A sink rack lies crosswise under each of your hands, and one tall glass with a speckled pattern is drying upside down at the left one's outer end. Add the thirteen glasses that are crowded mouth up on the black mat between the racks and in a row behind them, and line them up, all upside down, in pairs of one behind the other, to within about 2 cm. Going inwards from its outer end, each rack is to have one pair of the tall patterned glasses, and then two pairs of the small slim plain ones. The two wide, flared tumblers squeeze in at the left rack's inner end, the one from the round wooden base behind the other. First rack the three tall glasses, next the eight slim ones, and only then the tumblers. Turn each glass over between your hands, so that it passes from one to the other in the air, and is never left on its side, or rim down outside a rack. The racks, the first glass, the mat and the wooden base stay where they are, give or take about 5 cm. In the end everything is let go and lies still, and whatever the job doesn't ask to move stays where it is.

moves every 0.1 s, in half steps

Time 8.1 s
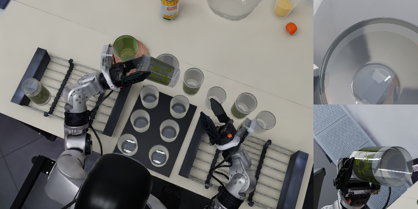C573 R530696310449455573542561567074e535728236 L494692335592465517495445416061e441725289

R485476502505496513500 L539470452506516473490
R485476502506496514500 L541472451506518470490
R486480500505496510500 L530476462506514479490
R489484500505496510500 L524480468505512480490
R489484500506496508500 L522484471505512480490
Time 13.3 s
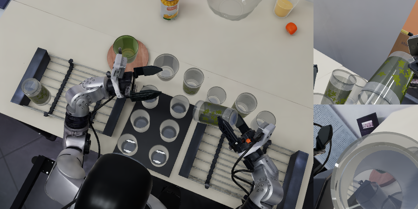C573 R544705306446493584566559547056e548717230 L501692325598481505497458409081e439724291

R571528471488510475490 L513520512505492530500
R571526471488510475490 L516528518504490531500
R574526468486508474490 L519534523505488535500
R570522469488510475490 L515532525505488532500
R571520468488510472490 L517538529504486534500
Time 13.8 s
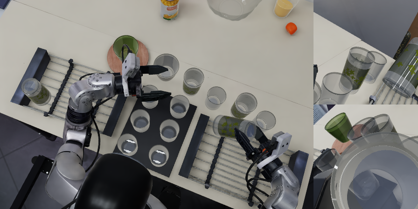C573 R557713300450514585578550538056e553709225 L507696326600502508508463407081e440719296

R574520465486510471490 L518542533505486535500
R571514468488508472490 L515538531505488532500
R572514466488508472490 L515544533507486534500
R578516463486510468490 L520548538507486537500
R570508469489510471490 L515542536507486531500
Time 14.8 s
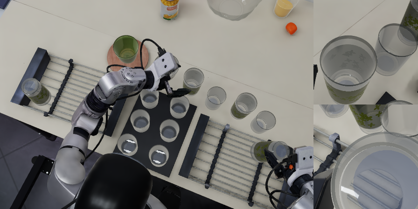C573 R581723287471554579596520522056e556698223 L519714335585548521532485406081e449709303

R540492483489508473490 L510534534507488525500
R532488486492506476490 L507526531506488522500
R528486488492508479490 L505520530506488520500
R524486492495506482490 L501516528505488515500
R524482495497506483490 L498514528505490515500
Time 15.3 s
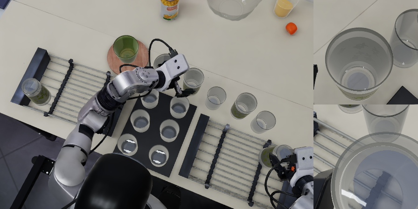C573 R584724285479563575598510519056e557696221 L522720337578558525536493407081e454705305

R522480494498506485490 L497508524503490511500
R521482492498506485490 L497508524505490513500
R521482492498506485490 L498506523506490511500
R524478495498506485490 L497506524505490513500
R523478496500506489490 L494502521503492508500
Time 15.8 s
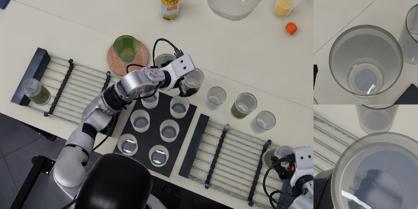C573 R586724284485568572598503518056e557695220 L524723339571564528538498408081e457703305

R518480498501506493490 L492498520503492506500
R515482498503506494490 L492496517504494501500
R515480498503504494490 L492492517503494500500
R514480500504504493490 L492492517503494500500
R513484498504504496490 L492492517503494500500
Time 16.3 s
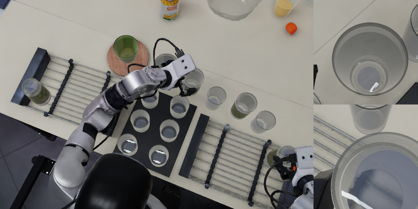C573 R587723283488568572599500517056e557694220 L524723340570565529539499408081e458703305

R508488500 L492492514503494500500
R503496500 L495492509
L497496506
hold
hold
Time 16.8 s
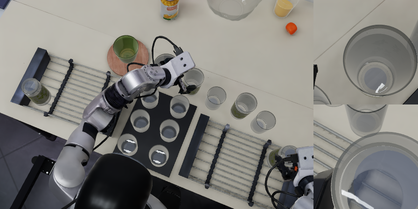C573 R588722283489567573599499516056e557694220 L523722341569565532541500409081e458702305

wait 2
R501510499 L507514501
R504520498 L514528505
R508536497 L527552509
R510550495 L533572509
R513548495 L527568509
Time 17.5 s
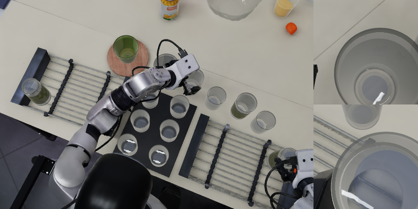C573 R589727283489567573599500515056e556696221 L527729342570565532542499409081e460704304

R513542495 L519556506
R510532495 L510538504
R504528498 L506524500
R500518500 L501514499
R497512503 L503510494
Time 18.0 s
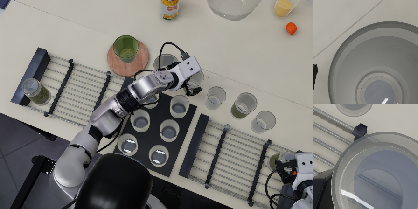C573 R592733282490567573599499515056e556699222 L529736344569564532542500409081e462705302

R494508503 L503508494500502500460
R494506503 L503508494500502500460
R494498503500498500517 L503502494500502500460
R494494503499498501517 L503496494499502501460
R494474503499498501515 L501472493500502500460
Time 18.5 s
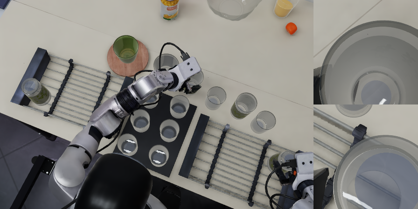C573 R592733282490567573599498515070e556699222 L529736344570564532542500409062e462705302

R493460502 L501448496499502499460
R486444506505496510500 L504420496495504485490
R479440508509496517500 L504408496493504472490
R468454514515494531500 L503420491487506461490
R461466518520494538500 L502432489486506454490
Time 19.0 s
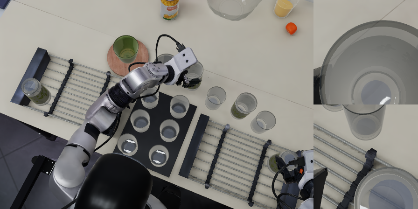C573 R589721283482561577598506518072e557695223 L528723344577557529541491409062e459703304

R444482527523492543500 L497450489484506452490
R432492529523492546500 L497454489487506450490
R421490535523490543500 L495452487490508449490
R416486537523490540500 L492450485490508449490
R436488528517492529500 L494456489493506461490
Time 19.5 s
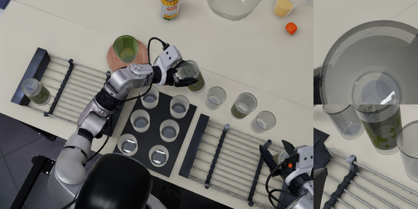C573 R577719289465541584592529525072e556700223 L525719342590537522534471410062e452710302

R434484529517492529500 L491452486492506462490
R429482532518492533500 L485450484492506459490
R437488526514492529500 L487456482493504466490
R436482525514492529500 L485450481493504463490
R430478528517492532500 L482446478493506461490
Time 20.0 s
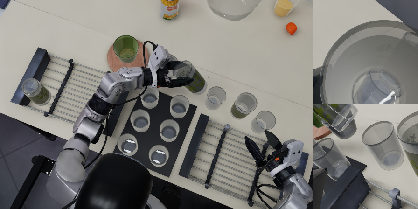C573 R564715296455521587583544533072e554707223 L521713340597516519524457413062e448716299

R433480525517492529500 L484452479493506463490
R433474525515492528500e487526505 L484448477493506463490
R429468526517490529500e483528509 L482444472492506459490
R431472524515490528500 L482450472493506463490
R430470522515488531500 L479446472492506462490
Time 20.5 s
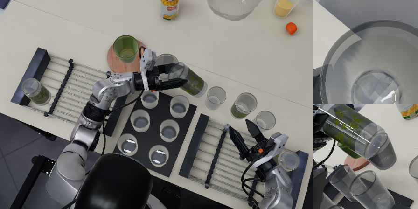C573 R552709302450500587572556541072e550714225 L517707336598495517512447416062e446722294

R426460524518488531500 L476442470492506462490
R430462522517488529500 L479446470492506462490
R424458522518488531500 L473442467492506459490
R420450524520488535500 L469438463490508455490
R417446524525486540500 L463430457488508451490
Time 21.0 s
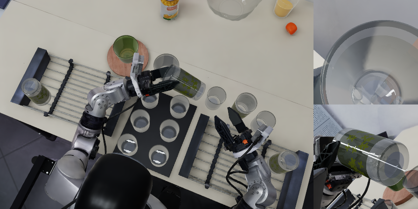C573 R539700307450476583556564552072e543722231 L512698330594472517496439421062e445726288

R421448520525484540500 L463428457488508448490
R434456515525484540500 L468438461487508450490
R440460512525484540500 L471446467487508450490
R452470507521486530500 L478458474490508458490
R459476503518486522500 L485468478493506466490
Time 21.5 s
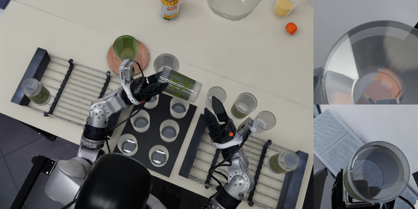C573 R531693311457450575536567565072e534729237 L506688325582446518475437427062e448730281

R467484500512488511500 L491480483496504480490
R472488501506488505500 L494486486500504489490
R476494499503490503500 L498490487501506493490
R476496499501490501500 L500492489500506494490
R474496498501490501500 L500492489500506494490
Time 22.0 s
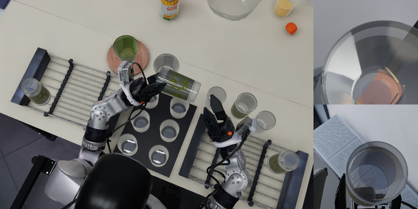C573 R530691311458446573533566568072e533729238 L505687325579442519471437427062e449731279

R474496498501490501500 L500490489500504494490
R480496498501492501500 L501494490
R487496499 L501496493
R493496499 L501500496
R496498499
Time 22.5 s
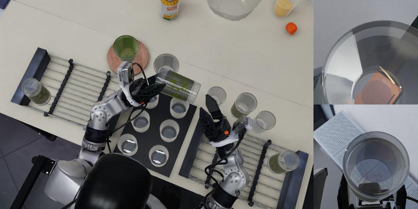C573 R527691311455446571530566569072e532729239 L505686324578440518469438428062e449731279

hold
hold
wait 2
R488496510
R475490521
R459482533
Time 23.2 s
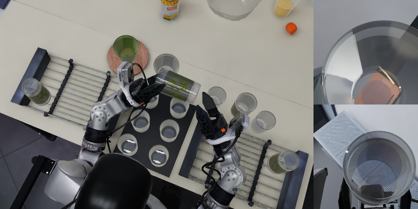C573 R525690312455445571529566570072e531729240 L505686324578440518469438428062e449731279

R452480540
R457484534
R468488525
R484496515
R490498507
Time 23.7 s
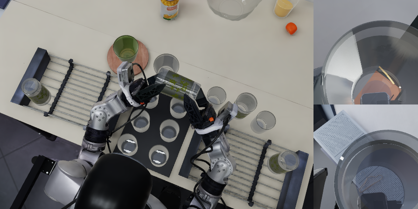C573 R517686318455445571529566569072e527730246 L505686324578440518469438428062e449731279

R496500504501502499460
R497498503501502499460
R499498501501500499460
R499498501501500499460
R501500499501500499460 L497504500500500500521
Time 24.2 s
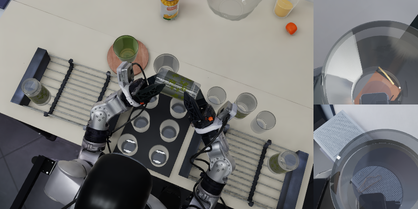C573 R517686318455445571530566569055e528729246 L505686324578440518469439427063e449731279

R506502497500500497460 L492506500499500501521
R524506489492502488490 L470514502499500501518
R540510480488504481490 L455524504
R557518468482506472490 L445526509496500504500
R564522461479508470490 L444522508
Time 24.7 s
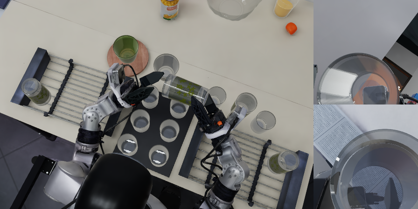C573 R524690315450460577542566562055e535727242 L497689324578440518469438428082e444732278

R546512469487504479490 L463516507
R547512467489504482490 L475512507
R554520463489504479490 L482510508494500503500
R560524463488508478490 L482510508496498504500
R561524461488508478490 L486508509496498504500
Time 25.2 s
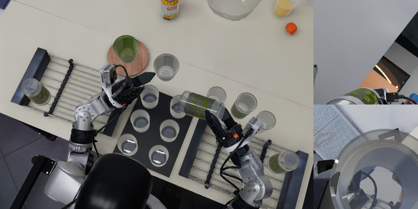C573 R533696308446479581556564553055e544721233 L493690324578440518468437429082e441732277

R564526458488508478490 L490508507
R564526461488508478490 L493508507
R564524458488508478490 L495508506
R566524455486510474490 L496508507
R564522458488510475490 L496508504
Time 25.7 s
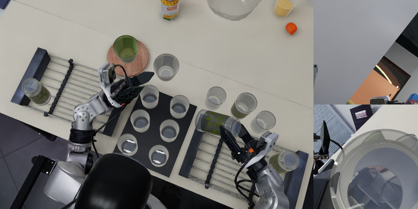C573 R545704299446501584568559543055e549714224 L492690324578441518468437429082e440732277

R564520455489510473490 L497508506
R569518452489510473490 L497506506
R565516454489510473490 L499504504
R565514454491508472490
R565516448489508471490
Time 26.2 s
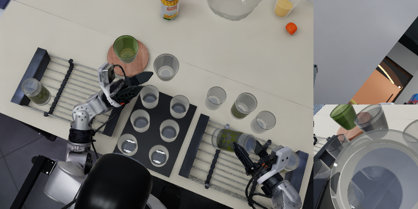C573 R555711289450520584579550535055e551707216 L492691325579442519470436430082e440732277

R563514450489510471490
R563512447489510471490
R566512444489508468490
R563510447489508468490
R562510446488510466490
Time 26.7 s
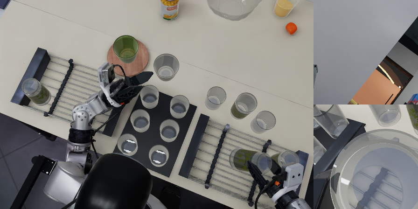C573 R566718277459539582589537527055e550701210 L492691325579442519470436430082e440732277

R558508447488510466490
R551504454490508469490
R544498462490506469490
R540498466489508471490
R539498468488508472490
